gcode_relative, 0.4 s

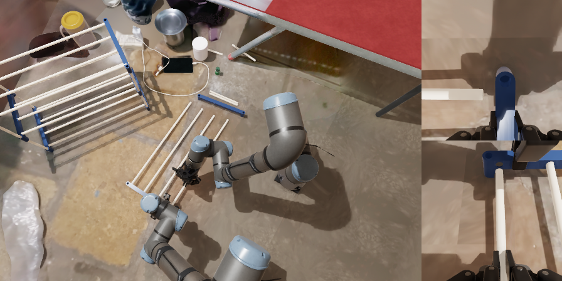R 450 30 43, 0 54 -84, 100 0 0, 11. L 481 183 40, 0 0 -100, 0 100 0, 21. Camera 245 115 1383, 16 -25 -96, -85 -53 0

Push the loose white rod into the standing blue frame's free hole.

T1 G91 G1 X0.6 Y3.8 Z-0.6 A0.0 B0.0 C0.0 S0.0
T2 G91 G1 X0.1 Y0.1 Z0.9 A0.1 B0.1 C0.0 S0.0
